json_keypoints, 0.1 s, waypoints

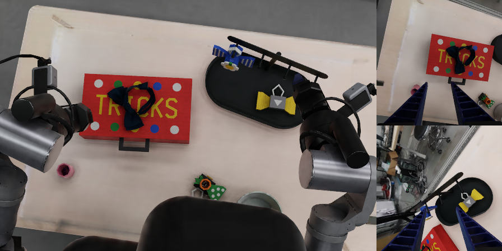R 435 -200 248, 74 6 -67, -52 -58 -63, 57. L 309 278 234, 38 -3 -93, 26 -96 13, 46. Camera 137 10 1222, 18 2 -98, 14 -99 0
{"right": {"points": [346.2, -207.7, 328.1, 454.9, -177.8, 271.8, 415.1, -222.2, 223.7]}, "left": {"points": [263.9, 281.1, 345.6, 317.5, 246.7, 238.8, 300.7, 309.6, 230.2]}}

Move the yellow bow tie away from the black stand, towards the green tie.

{"right": {"points": [347.4, -204.1, 329.0, 457.0, -179.8, 271.8, 411.7, -214.9, 221.2]}, "left": {"points": [286.4, 279.6, 343.6, 331.6, 247.9, 232.4, 311.4, 308.1, 225.3]}}
